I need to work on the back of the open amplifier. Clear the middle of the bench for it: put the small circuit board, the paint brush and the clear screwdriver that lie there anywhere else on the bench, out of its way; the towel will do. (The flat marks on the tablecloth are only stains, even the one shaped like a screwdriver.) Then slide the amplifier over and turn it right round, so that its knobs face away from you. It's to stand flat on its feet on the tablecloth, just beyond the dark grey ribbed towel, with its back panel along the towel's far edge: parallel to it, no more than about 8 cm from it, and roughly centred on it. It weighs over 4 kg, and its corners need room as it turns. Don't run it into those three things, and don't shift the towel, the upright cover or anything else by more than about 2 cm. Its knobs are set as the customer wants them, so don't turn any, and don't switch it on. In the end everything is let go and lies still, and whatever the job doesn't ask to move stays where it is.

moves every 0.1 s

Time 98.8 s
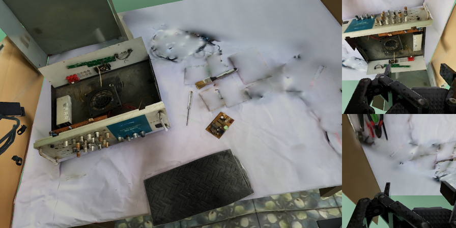C559 R602611351496588548401502488087e601568201 L386612327496587549400501490088e409569177

R494506505498503501500 L511506502499502500500
R488512510497505502500 L521511504498504501500
R481516516496507502500 L530516507497505501500
R480515517496508503500 L531516508497505501500
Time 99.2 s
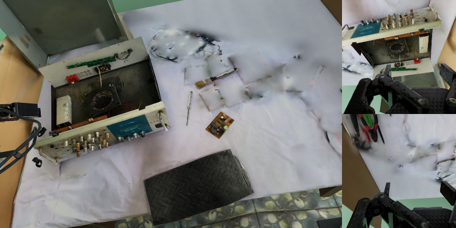C559 R596617355497590544400499496087e599563206 L395616328498589546400500496088e406567179

R480515516496508503500 L531517508497505501500
R481516516496508503494 L531517507497505501500
R481517517496508503494 L531517507497505501500
R480516517495508503500 L532516508497505501500
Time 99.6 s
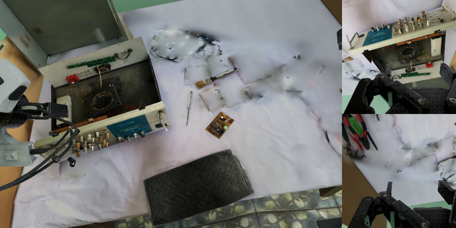C559 R588624361498593538400495508081e597555216 L408624332500591542400498504088e403562185

R488509511497505502500 L520510505498503501500
R488509511497506502500 L519510505498503501500
R485513512497508503500 L524512505497505501500
R478519518495508503500 L534518508496506501500
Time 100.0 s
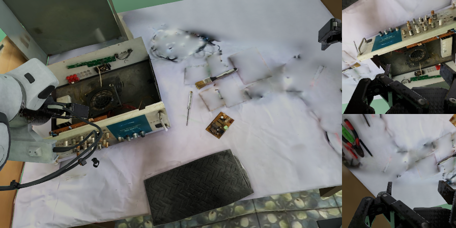C559 R582630365498595533402492518081e595549225 L417629334501593538401496511088e402557191

R487511514497505502500 L521510507498503500500
R489509512497505502495 L518508505498503500500
R485512511497508503495 L524512503498504501500
R478519517495508503500 L534518506496505501500
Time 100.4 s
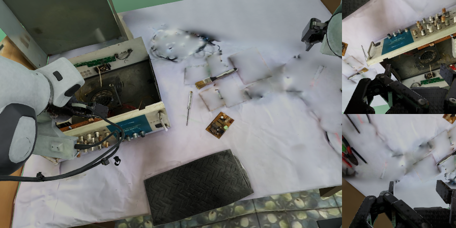C559 R575635370498596527405490528076e593545235 L427634336502594534402496517088e401552198

R488511514497505502500 L521511507498503501500
R489509512497505502500 L518509506498503500500
R484512511497508503500 L524512505498505501500
R477519516495508503500 L535518507496506501500
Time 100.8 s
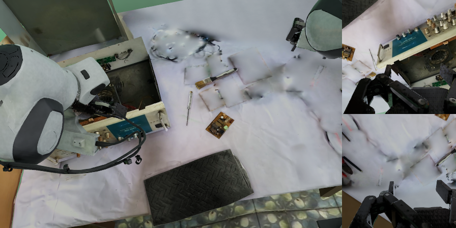C559 R568641374497597522408488538076e591543246 L437640339503595531403495524088e403547208

R487512514497505502500 L522511507498503501500
R489509512497505502495 L518508506498503500500
R485512512497507502495 L523512504498504501500
R478519517495508503500 L533518507496505501500
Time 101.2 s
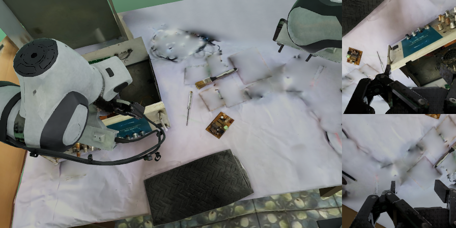C559 R562647379495598517413488547071e591541258 L447645341503596527405495530088e405544218

R489512514497505502500 L522512507498503501500
R490509512497505501500 L518509506498503501500
R484511511497508502500 L523511504498505501500
R477519517495509503500 L534518506496506501500
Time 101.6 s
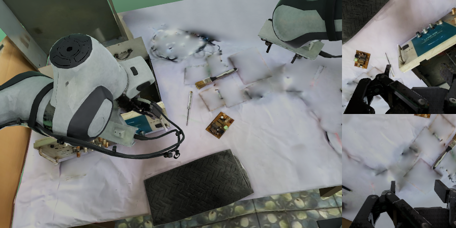C559 R555653384493599512418488556071e591542269 L457650344504597523407495536088e408542229

R489513514497505502500 L521512507498503501500
R490510513497504501495 L518509506498503501500
R484511512497507502495 L523511505498504501500
R477519517495508503500 L533518507496506501500
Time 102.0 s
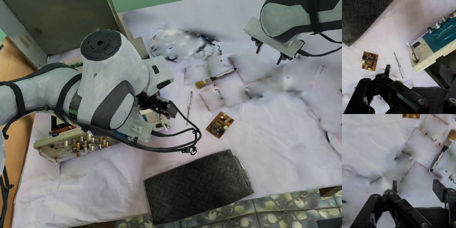C559 R549659389491599507424488564066e591544280 L466656346504598519409496542088e412541239

R488513513497505502500 L521512507498503501500
R489509512497505501500 L518509506498503501500
R484510511496508502500 L523511504498505502500
R478519517495508503500 L534518506496506502500
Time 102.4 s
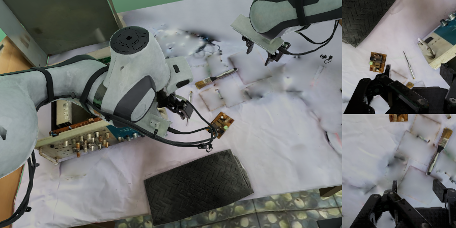C559 R542664393488599503432490572066e591547291 L476661348504599515412496548088e416542250

R488514513497504502500 L521512507498503501500
R489510512498505501495 L518508506498503501500
R483510512497508502495 L522510505498504502500
R477519516495508503500 L533518507496505502500
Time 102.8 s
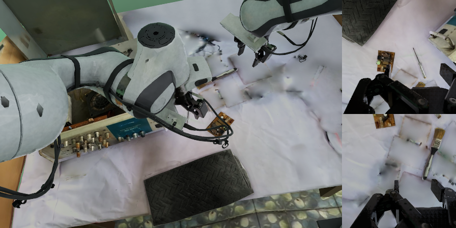C559 R536670398485599499439492579061e591552301 L486666351503599511415497553088e420545260

R488514513496505502500 L521513507498503501500
R490509512497505501500 L518510506498503501500
R484510512496507502500 L522510504498505501500
R477519516495508503500 L533518506496506502500
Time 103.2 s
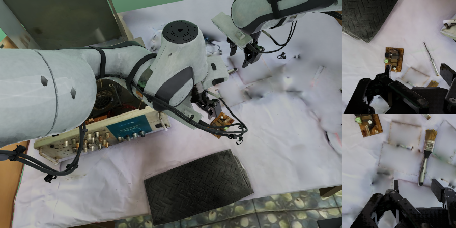C559 R529676403482598495447495585061e589557309 L496672353502600507419498559088e425549270

R487514513497505502500 L520514507497503501500
R490508511497505502500 L516511506498503501500
R488506509497506502500 L516511504498504501500
R485513511496505502500 L522516504498504502500
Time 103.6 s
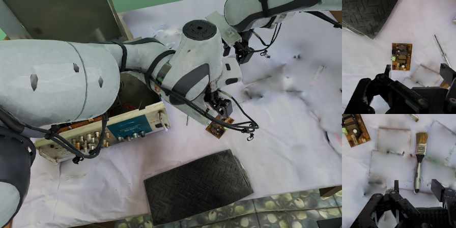C559 R524681407478597492454497589061e588563316 L504678355502600503422499563088e429554278

R488513510497504502500 L518515505498503501500
R492505507498503501500 L510507504
R494502505499503501494 L506506502499502501500
R494504504499502501494 L506507501
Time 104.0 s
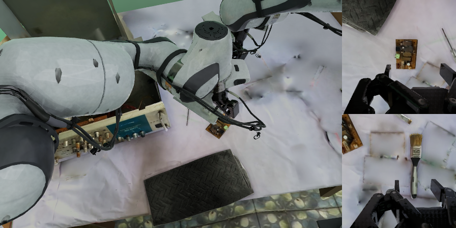C559 R521684410476597490459499591057e586568320 L508682357501600501424500565088e433559283

R494505505499502501500 L506508502
R495504505 L505506502499501500500
R495503504499502501500 L504506502
R495503503 L505506501499501501500
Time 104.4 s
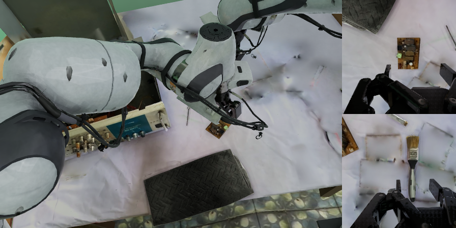C559 R519685411475596490461500592055e586570322 L510685357500600500425500566088e434561285

R496503504499502501500 L505506501
R497502503 L504503501500501501500
R498500501 L501502501
hold
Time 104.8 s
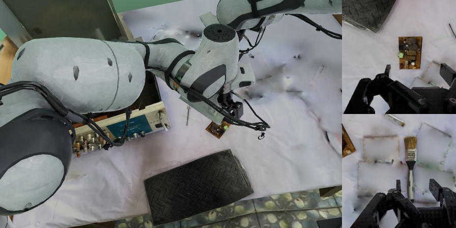C559 R518686412474596489462500593055e585571323 L511686358500600500426500567088e435563287

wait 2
R499509501499500500494 L500510501
R498519501499500500494 L500521502
R497530502500500500490 L501532503
R497532503501499500495 L501535503
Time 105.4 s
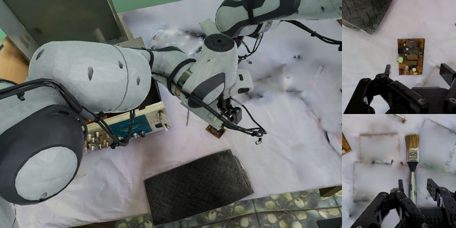C559 R517695412474596488462501593045e584575326 L511695358499600499426500567088e437566290

R498522502 L501525502
R499516503 L501519501
R500514502 L501517501
R500514501 L501516501
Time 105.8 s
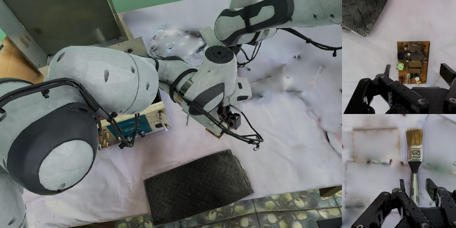C559 R517702412474596488462501592043e583579328 L511704358499600499426500567088e439570293

R500512501 L501513501
R500507502 L501506501
R500507502 L501506501
R500506501501500500460 L501506501500499499460
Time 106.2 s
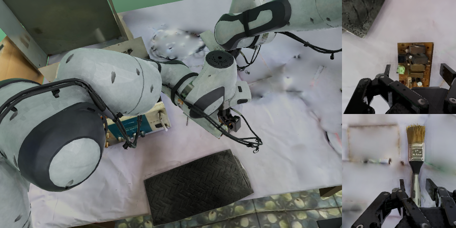C559 R517705412474596488462501592041e583581330 L511708358500600499426500567086e440572294

R500503501501500500460 L500504501500499499460
R500500501500500500460 L500500500500500500460
R500500500500500499470 L500499499500500500460
R500500500500500499480 L501499499500500500460
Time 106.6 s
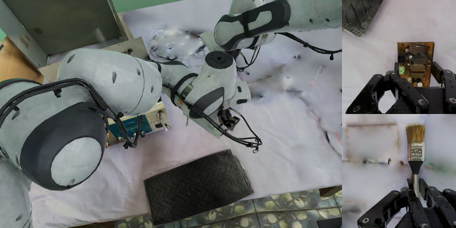C559 R517706412474596489462501592018e582581330 L511708358500600500426500567061e440573295

R500500500500500500481 L500500499500500500460
R501500500500500500481 L500500499500500500460
R501500500500500500481 L500500499500500500460
R500489500 L500489499
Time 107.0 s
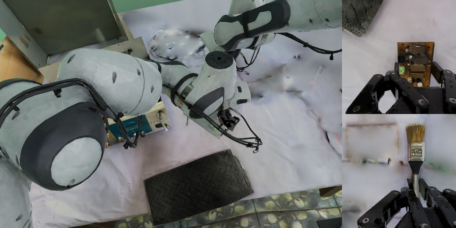C559 R517705412475596489462501592018e582580329 L511708358500600500426500567061e440572294

R500478500 L500478499
R500465499 L500464499
R500461498 L499460498
R500478498 L499477499
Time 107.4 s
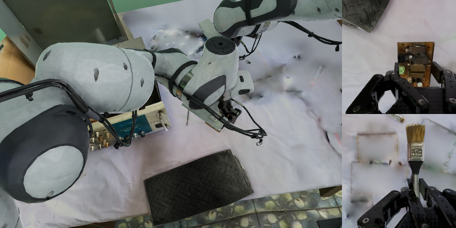C559 R517692412475596489462501592018e583575326 L511694359499600500426499567061e438567290

R501495498 L499495498
R500506499 L500505499
R500502501
R500498501 L500497501
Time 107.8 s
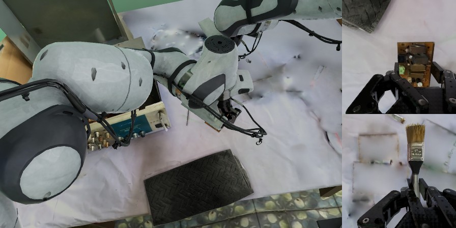C559 R517692412475596489462501592018e583574325 L511695358500600500426500567061e437566290

hold
hold
hold
R498500489 L493499493500502500490
R495500478 L487500486500504500490
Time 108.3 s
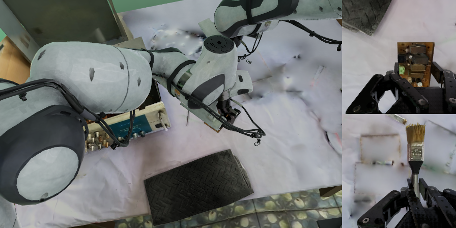C559 R517692410475596488462501592018e583573324 L509694357499600499427500568061e436565289

R493498467501502500490 L481499479500505499490
R493498465 L480499478500506499490
R494499467 L481499480500506500490
R494500468500502500490 L481500480500506500490
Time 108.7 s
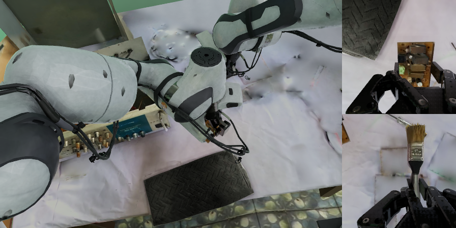C559 R514692396475596489463501593018e583565317 L502694348499600499433500575061e432559283

R494499467 L480500478500507499490
R493499466501502500490 L478500477500506499490
R493499466 L478499477501506499490
R494500465501502500490 L480499477501507500490
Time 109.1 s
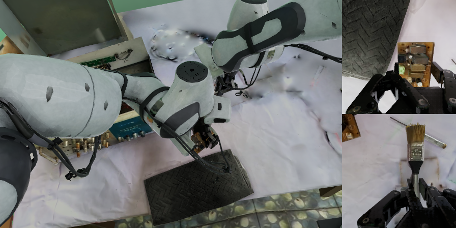C559 R512692381475596489465501594018e582559310 L493694338499600499441500581061e428553277

R494499466 L480499477500507499490
R493498466501502501490 L479499478500506499490
R493498466 L478499478500506499490
R494499466500502500490 L479499477500507500490
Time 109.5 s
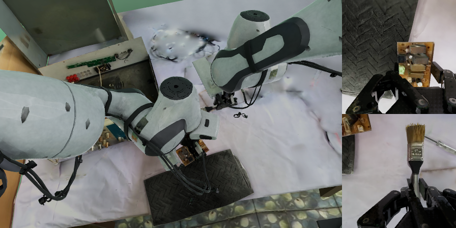C559 R510691367474596490467501595018e582554302 L485694328499600499450500587061e424549269

R493499466 L480498478500507500490
R493499466501502500490 L480499478501506499490
R494499467 L479500478501506499490
R494499466501502500490 L479500477500507499490
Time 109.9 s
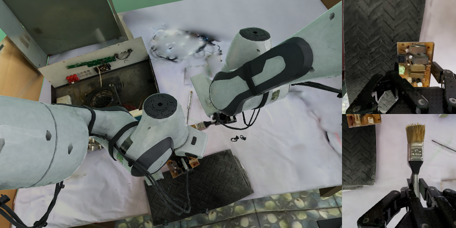C559 R507691353474596491469501595018e581550294 L477693319499600499459500591061e422545260

R493499466 L479498478500507500490
R494499467500502500490 L480498479500506499490
R494500467 L479501478501506499490
R493500467501502500490 L480503478500507499490
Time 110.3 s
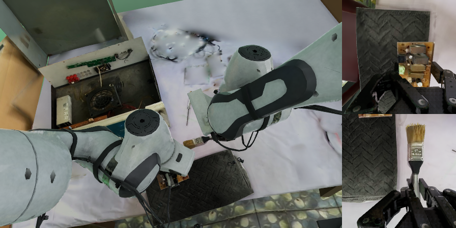C559 R505691338474596491471502596018e580547287 L468694309500600499468501595061e420543250

R493501466 L481504477500507500490
R494505468 L483507481501504500490
R495508473500502501490 L486510485
R496510478 L489512488
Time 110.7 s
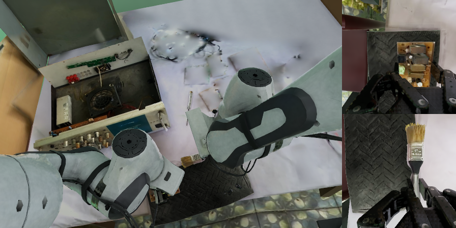C559 R503693325473596491473501596018e579546282 L461697301499600500473500596061e419542245

R497508484 L493508492500501499490
R497509489 L497508495
R498510494 L498508497
R499511496 L500509498
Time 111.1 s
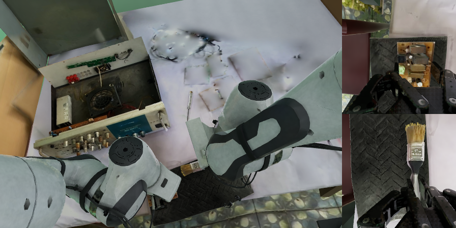C559 R502697321473596491473501596018e577547284 L460700299500600499474500597061e419542247

R499508497 L499507500
R499505496 L499505500
R499506498 L499505500
R500507500 L500506500
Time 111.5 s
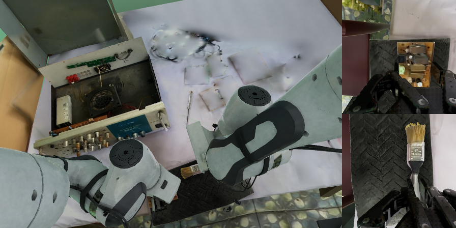C559 R502700320473596491473501596018e576548287 L459702299500600500474500597061e420543251

R500508501 L500507501
R500505501501500500518 L501505501500500500518
R499502501501500500518 L502502501500500500518
R499500501501500500518 L502501501500500500518
